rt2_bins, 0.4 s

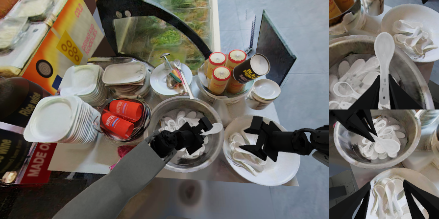R 618 -107 201, 20 60 -77, 93 -37 -4, 60. L 635 37 153, 36 -60 -71, -84 -54 3, 15. Base. Camera 467 89 737, 42 17 -89, 11 -98 -14

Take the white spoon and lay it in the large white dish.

0 130 146 127 136 122 168 82 127 132 131 128 126 72 234 128 128 128
